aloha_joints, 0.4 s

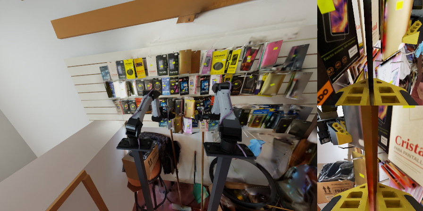R joints -10 144 57 56 -73 -29, 431 -163 243, 40 90 -15, 91 -41 -1, 5. L joints -14 151 62 79 51 8, 445 6 248, 41 -90 -10, -91 -41 -1, 2. Camera -411 1 694, 91 18 -37, 16 -98 -8
[-0.242, 2.630, 1.079, 1.382, 0.887, 0.146, 0.02, -0.166, 2.511, 0.991, 0.984, -1.277, -0.513, 0.05]

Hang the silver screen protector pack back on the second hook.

[-0.247, 2.458, 0.908, 1.256, 0.934, 0.101, 0.00, -0.166, 2.511, 0.990, 0.984, -1.276, -0.513, 0.00]
